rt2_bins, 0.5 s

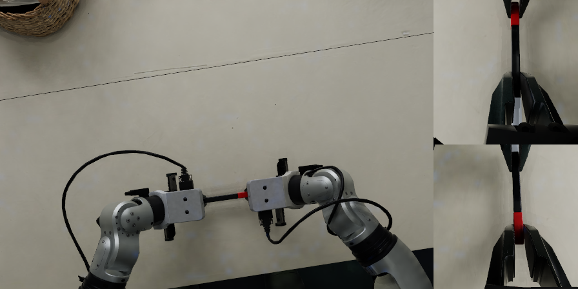R 300 -26 31, -2 70 -71, 100 0 -3, 10. L 298 65 31, 0 -70 -71, -100 -2 2, 9. Camera 355 29 853, 5 -1 -100, -12 -99 0

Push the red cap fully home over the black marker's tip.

0 128 128 128 127 129 128 161 128 127 128 128 128 128 255
